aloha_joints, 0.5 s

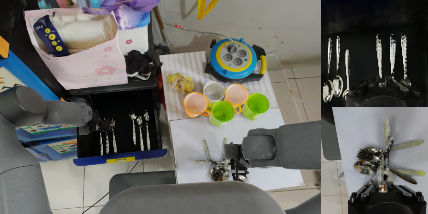R joints 85 49 -158 139 62 -29 -11, 215 -290 41, -2 -3 -100, 100 -7 -2, 18. L joints 155 70 -46 -72 24 -17 -7, 448 205 -199, 0 -26 -97, 2 97 -26, 16. Camera 102 -17 976, 36 -2 -93, -6 -100 0
[2.703, 1.215, -0.806, -1.250, 0.425, -0.289, -0.116, 0.18, 1.480, 0.850, -2.754, 2.428, 1.083, -0.504, -0.197, 0.20]

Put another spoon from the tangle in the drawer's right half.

[2.664, 1.202, -0.796, -1.288, 0.426, -0.290, -0.114, 0.19, 1.449, 0.883, -2.794, 2.421, 1.088, -0.431, -0.138, 0.19]
